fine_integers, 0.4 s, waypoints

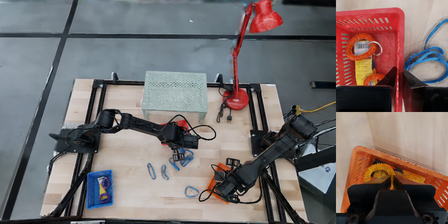R -184 -242 38, 1 -1 -100, -99 17 -2, 3. L -3 -3 47, 25 -14 -96, -95 -22 -22, 3. Camera -300 40 1019, 43 0 -90, 2 -100 1
-18404,-24241,3820,-20260,23981,-310,336,-324,-291,4725,-23703,19289,-4423,285

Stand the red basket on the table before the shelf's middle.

-18401,-24280,4204,-20345,23899,-536,1968,-430,-119,4705,-23746,19318,-4300,2354
